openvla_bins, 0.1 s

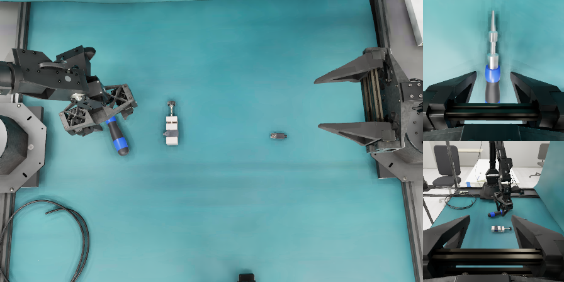R 170 -58 513, -100 4 3, -3 -98 19, 64. L -232 -47 788, 0 23 97, 90 -42 10, 53. Camera 784, 0 -20 -98

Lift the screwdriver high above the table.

128 128 128 128 128 128 255 128 128 128 128 128 128 42
